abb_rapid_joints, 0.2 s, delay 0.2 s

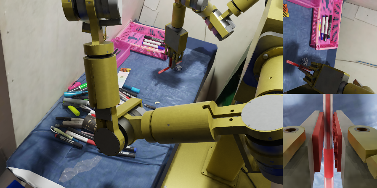R joints -53 108 -154 98 30 -129 18, 368 -114 93, 2 -6 -100, -89 46 -5, 8. L joints -150 -83 113 -106 -64 99 -78, 530 135 409, 28 -74 -61, 11 -61 79, 82. Camera 119 747 865, 29 -61 -74, -91 -43 0
T_ROB_R: MoveAbsJ [-52.6,107.9,-153.6,97.5,30.0,-128.8,18.2], vmax, fine, tool0;
T_ROB_R: g_MoveTo 8.0;
T_ROB_L: MoveAbsJ [-150.1,-82.8,113.2,-105.5,-64.5,99.2,-78.2], vmax, fine, tool0;
T_ROB_L: g_MoveTo 81.7;

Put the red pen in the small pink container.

T_ROB_R: MoveAbsJ [-41.2,106.4,-148.8,89.8,31.6,-123.6,5.3], vmax, fine, tool0;
T_ROB_R: g_MoveTo 5.0;
T_ROB_L: g_MoveTo 82.9;
